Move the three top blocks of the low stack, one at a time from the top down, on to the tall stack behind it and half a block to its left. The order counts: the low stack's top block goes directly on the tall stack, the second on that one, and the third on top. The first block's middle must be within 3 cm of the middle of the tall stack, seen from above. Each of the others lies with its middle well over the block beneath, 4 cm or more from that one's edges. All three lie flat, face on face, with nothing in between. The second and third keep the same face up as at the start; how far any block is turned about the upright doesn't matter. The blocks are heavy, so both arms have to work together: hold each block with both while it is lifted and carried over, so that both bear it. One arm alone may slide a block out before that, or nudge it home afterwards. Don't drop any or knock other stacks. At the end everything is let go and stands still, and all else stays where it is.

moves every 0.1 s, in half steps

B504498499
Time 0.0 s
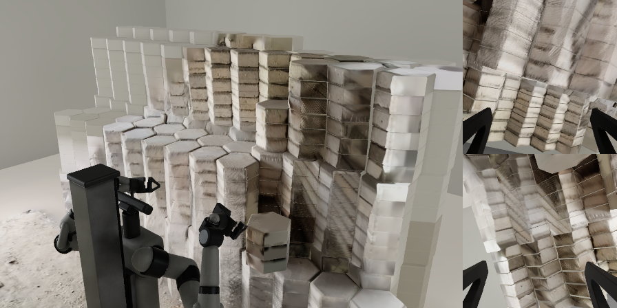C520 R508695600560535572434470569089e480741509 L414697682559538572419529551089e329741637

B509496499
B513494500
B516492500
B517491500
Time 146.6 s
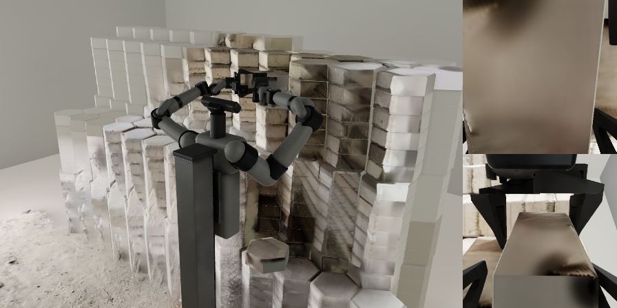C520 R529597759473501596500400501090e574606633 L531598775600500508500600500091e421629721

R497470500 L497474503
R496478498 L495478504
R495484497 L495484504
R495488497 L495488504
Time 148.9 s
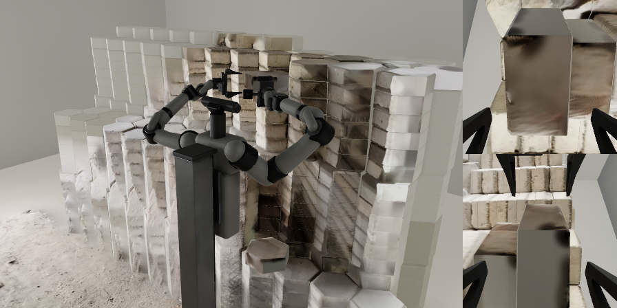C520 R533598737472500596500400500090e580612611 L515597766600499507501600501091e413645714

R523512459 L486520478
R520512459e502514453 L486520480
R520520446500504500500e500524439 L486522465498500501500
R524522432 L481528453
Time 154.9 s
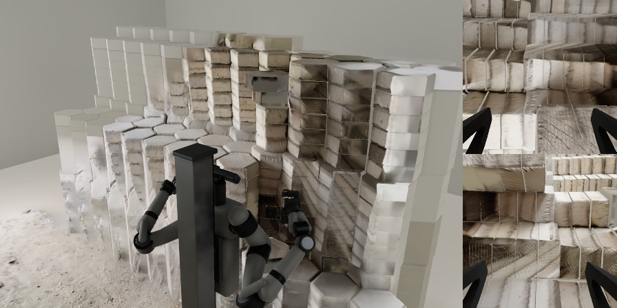C520 R556698648481501598499400501090e518753558 L489697706600499496501600501091e406754655

R501550502e504562505 L505552496
R503562503 L505564496
R501576502 L503578500500502503500
R501560502 L504560499498500501500
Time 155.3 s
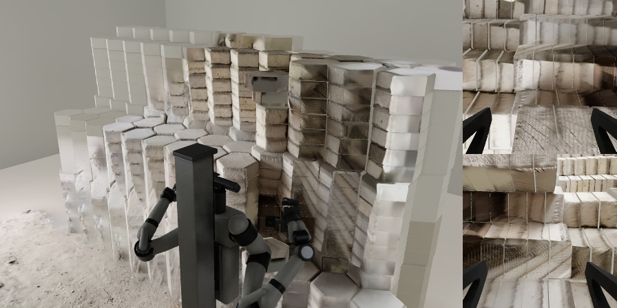C520 R557706648480501598499400500090e518762558 L489705706600498495502600500091e406762655

R501562504 L507564496
R500548503e507562505 L506552498
R501562502 L504564499
R500576503 L503576500500502503500
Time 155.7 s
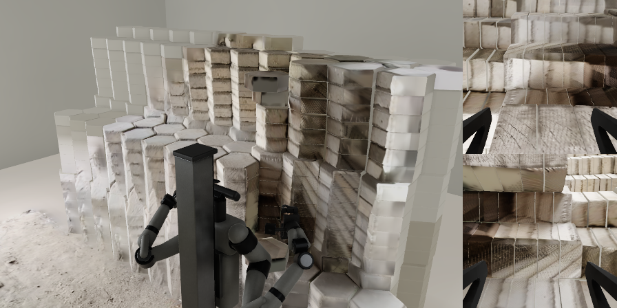C520 R557714648481500598500400500090e519771558 L489714706600499496501600501091e406771654

R500560503 L504558499497500500500
R503562503 L505564496
R503548503e507562505 L506552498
R503560503 L506564498
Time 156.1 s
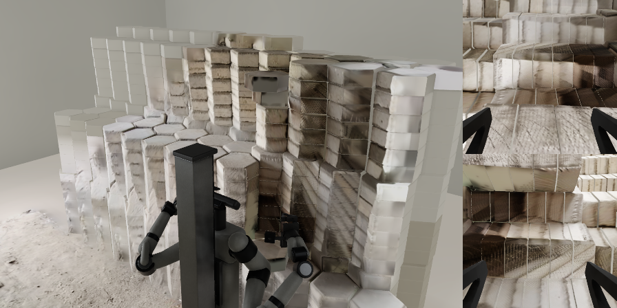C520 R557725648481501598499400500090e519782558 L489724706600499496501600500091e406782654

R501576502 L503578500500502503500
R501560502 L503560497498500501500
R501562502 L505564496
R500548503e507564508 L506552498
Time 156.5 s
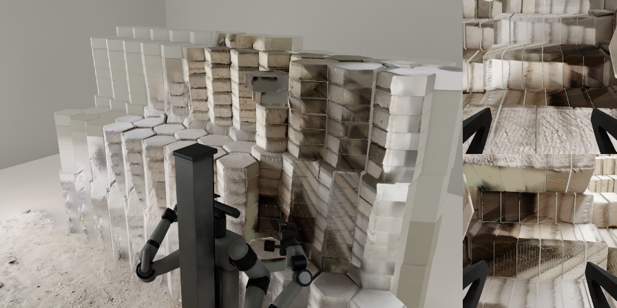C520 R557735648481501598499400501090e519791558 L489734706600499496501600501091e406791654

R501560502 L506564498
R501574502 L503578500500502503500
R501560502 L504560499498500501500
R503562503 L506564498
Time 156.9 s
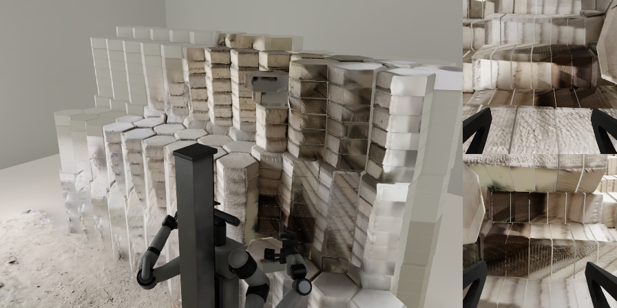C520 R557745648481501598499400501090e518801558 L489744706600499496501600501091e406801655

R501548504e509564508 L506552498
R501560502 L506564498
R501576502 L503576500500502503500
R501560502 L504558499497500500500
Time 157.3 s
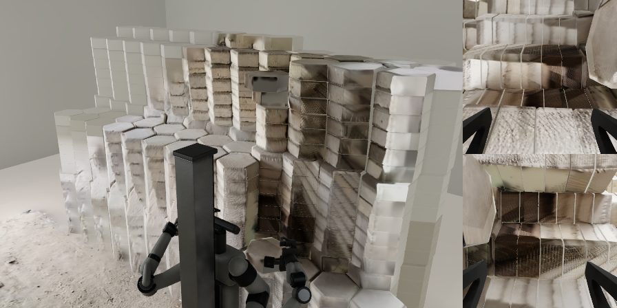C520 R557753648481500598499400500090e519809558 L489752706600499495501600500091e406809655

R503556503 L505556496
R500548503e509566508 L506552498
R503550500e505566509 L504556499
R503546500 L504550499
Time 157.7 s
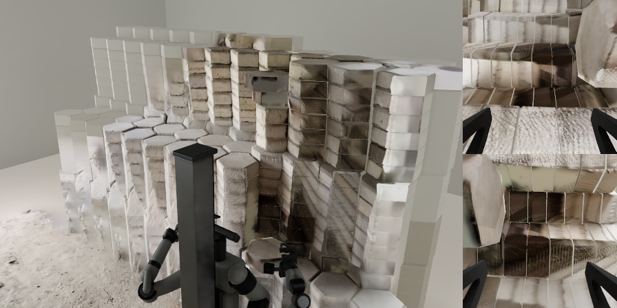C520 R557762648481501598499400500090e520820559 L489761706600499497501600500091e406819654

R503546503 L504544499
R503540503 L504538499
R500534503 L504532499
R500528503 L504528499
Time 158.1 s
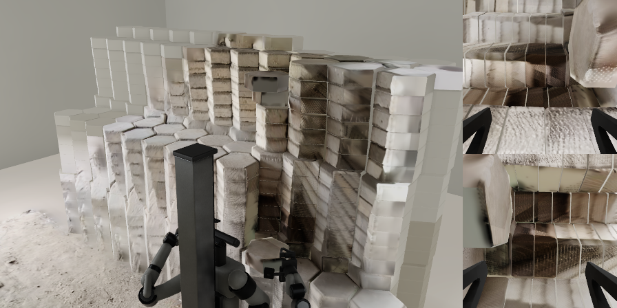C520 R557767648481500598499400500090e520825559 L489767706600499497501600500091e406824654

R500526503 L504524499
R500524503 L504524499
R501524504e503526503 L505524496
R503522503e501522502 L505522496
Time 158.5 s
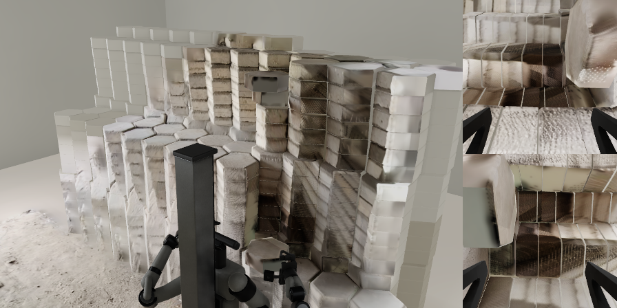C520 R557770648481500598499400500090e519828558 L489770706600499496501600500091e406827654

R501516502 L504516499
R500510503 L504510499
R500508503 L504508499
R500508503 L504508499
R500508503 L504508499
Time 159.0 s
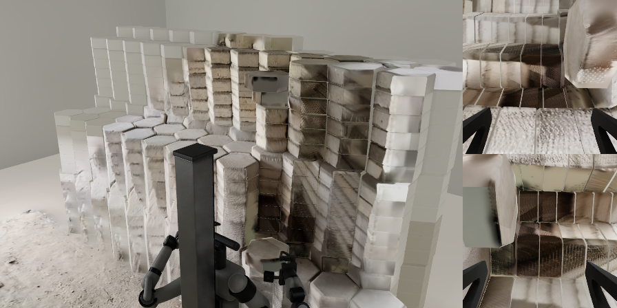C520 R557771648481500598499400500090e520829559 L489770705600499496501600500091e406828654

R500508503 L504506499
R501506502 L502504499
R501504502
R501504502
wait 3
R500510500 L501510502
R500514500 L500518503
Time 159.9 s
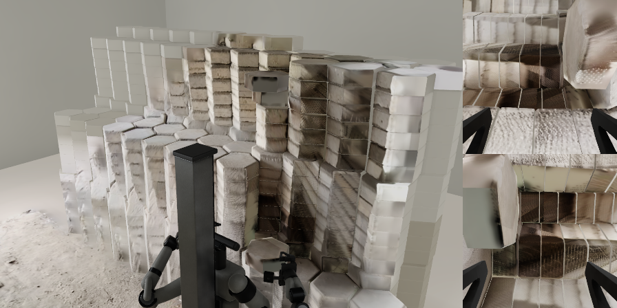C520 R557772648481501598500400501090e519830559 L489771706600499496501600499091e406829654

R500516500 L500520503
R500516500 L501520502
R500516500 L500520500
R500516500 L500522503503500500500
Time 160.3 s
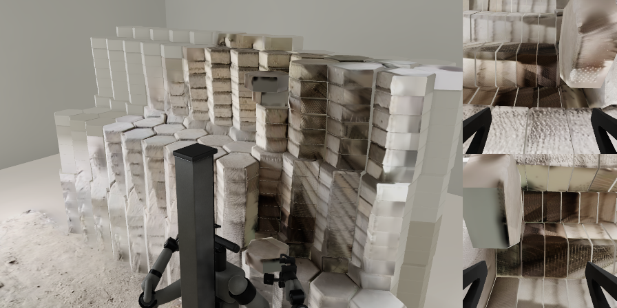C520 R557775649481501598500400501090e519832558 L489775706600500496500600499091e406831654

R500510500 L500516500
R499506498 L500506497
L500504497
hold
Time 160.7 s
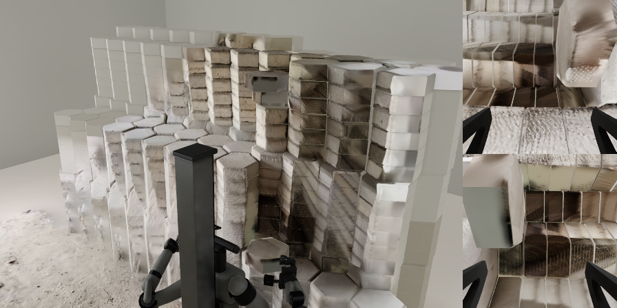C520 R557776649481501598500400501090e519832558 L489776706600500496500600500091e406832654

hold
hold
B495500500
B490500500
B485501500
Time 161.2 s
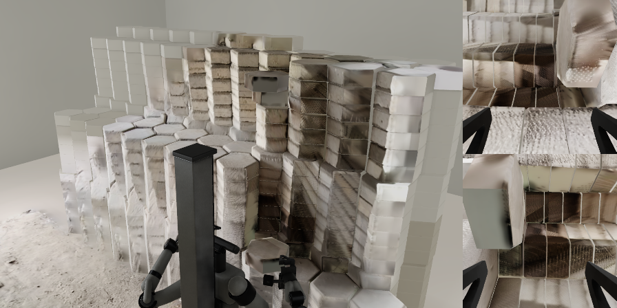C520 R557776648481501598500400501090e519832558 L489776706600500496500600500091e406832654

B482501500
B481501500
B481501500
B482501500
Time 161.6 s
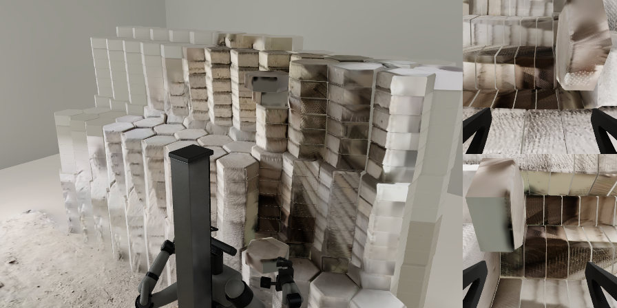C520 R553776644481501598500400501090e515832554 L486776702600500496500600500091e402832650

B482501500
B482501500
B482501500
B481501500
